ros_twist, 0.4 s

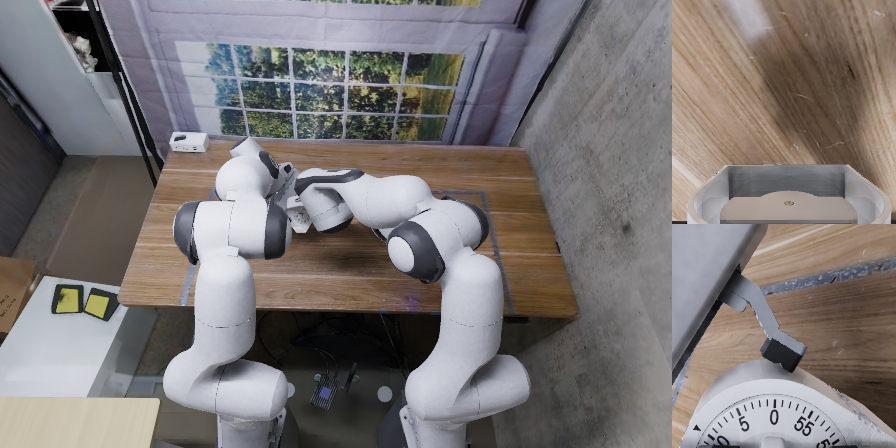R 575 120 148, 30 62 -72, 20 -78 -59, 35. L 586 160 142, -25 -52 -82, 90 -43 -1, 75. Camera -187 32 1217, 56 -1 -83, 0 -100 1

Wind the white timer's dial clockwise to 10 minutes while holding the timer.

right_twist: {linear: {x: -0.070, y: -0.147, z: 0.169}, angular: {x: 0.01, y: 0.00, z: 0.00}}
right_gripper: {position: 0.036}
left_twist: {linear: {x: 0.033, y: 0.004, z: -0.004}, angular: {x: 0.17, y: -0.27, z: -0.56}}
left_gripper: {position: 0.071}
